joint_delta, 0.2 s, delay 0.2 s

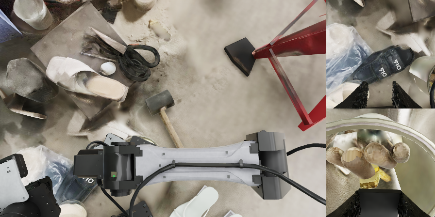R joints 63 106 94 -82 1 25, 152 62 146, -1 -6 -100, 60 -80 4, 39. L joints 12 65 90 -91 8 16, 203 251 299, 42 -5 -91, -11 -99 1, 27. Camera 147 -1 782, 15 -9 -99, -49 -87 0

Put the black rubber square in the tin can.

R510524488504519518461 L500500500500500500501
